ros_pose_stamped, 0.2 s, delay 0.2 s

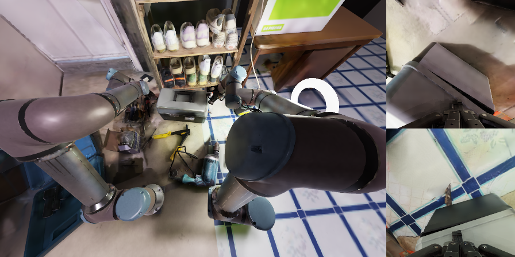R 629 -82 156, 23 36 -91, -90 43 -6, 0. L 659 312 147, 11 -65 -75, 87 43 -25, 0. Camera 77 -3 770, 47 5 -88, 5 -100 -3
right_pose: {position: {x: 0.6294, y: -0.0819, z: 0.1557}, orientation: {x: -0.528, y: 0.821, z: 0.091, w: 0.196}}
right_gripper: {position: 0.0000}
left_pose: {position: {x: 0.6587, y: 0.3125, z: 0.1469}, orientation: {x: 0.457, y: 0.816, z: -0.276, w: 0.221}}
left_gripper: {position: 0.0000}

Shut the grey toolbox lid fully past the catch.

right_pose: {position: {x: 0.6310, y: -0.0800, z: 0.1502}, orientation: {x: -0.528, y: 0.821, z: 0.094, w: 0.196}}
right_gripper: {position: 0.0004}
left_pose: {position: {x: 0.6615, y: 0.3105, z: 0.1416}, orientation: {x: 0.457, y: 0.816, z: -0.276, w: 0.221}}
